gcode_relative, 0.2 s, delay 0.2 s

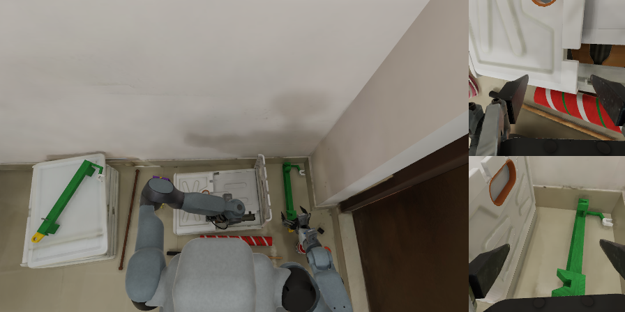R 314 -328 241, 80 23 -55, 27 -96 -1, 101. L 271 70 118, -3 39 -92, 6 -92 -39, 70. Camera 65 -25 1568, 37 -1 -93, 0 -100 2

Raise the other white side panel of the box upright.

T2 G91 G1 X0.0 Y0.5 Z0.0 A0.0 B0.0 C0.0 S70.3
